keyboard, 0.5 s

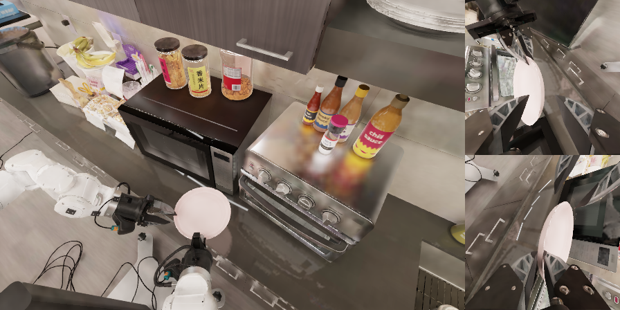R -103 689 209, -5 61 79, -3 -79 61, 7. L -207 672 264, 79 61 -1, -60 78 -18, 48. Camera 847, -1 79 61, 100 1 0

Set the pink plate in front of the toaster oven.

R> x7 L> a47 r37 w1 z2
